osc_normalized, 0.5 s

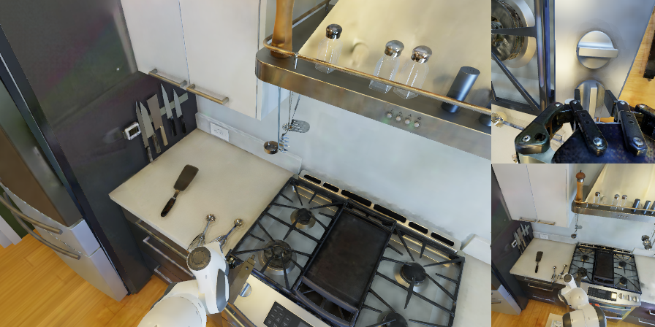R 372 147 45, 34 -1 -94, -94 -2 -34, 40. Camera -29 -202 1164, 59 40 -70, 57 -82 0

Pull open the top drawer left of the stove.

[-0.005, 0.002, 0.016, 0.000, 0.000, 0.000, 0.09]
